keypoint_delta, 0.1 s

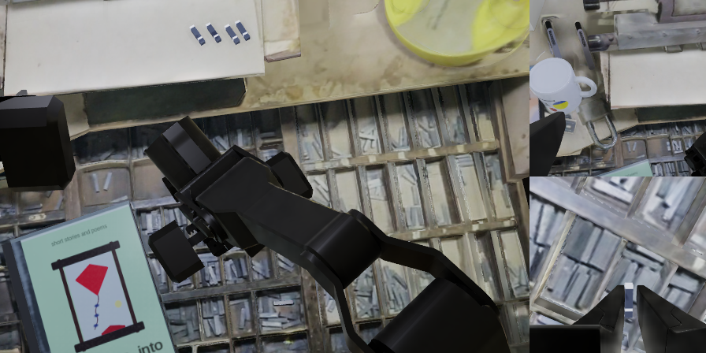R -39 892 259, -6 97 23, 84 -8 54, 8. L -225 521 240, -2 65 76, 100 -2 4, 86. Camera 797, 0 94 33, 100 0 0

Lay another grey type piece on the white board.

R500504501496500497503499502 L500500500500500500500500500
